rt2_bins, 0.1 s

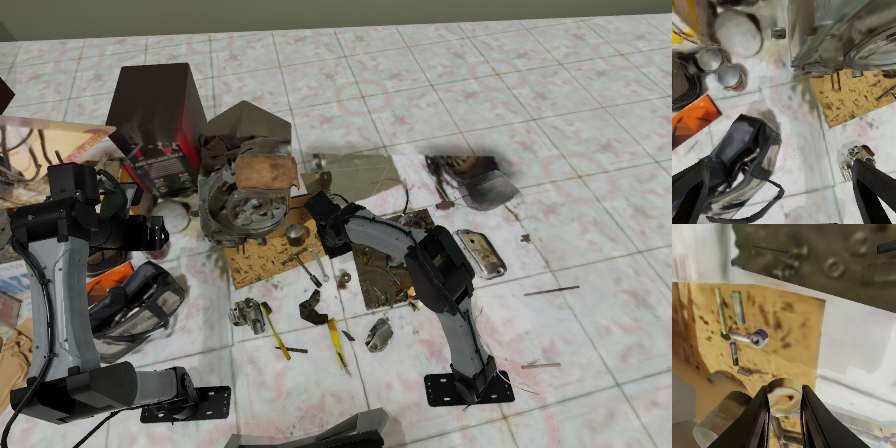R 390 -21 53, 38 14 -92, -85 -33 -40, 24. L 276 369 299, 46 -1 -89, -3 -100 0, 98. Camera -151 -30 929, 57 -1 -82, -5 -100 -2

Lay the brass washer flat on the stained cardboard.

0 129 128 123 129 129 128 255 128 128 128 128 128 128 0
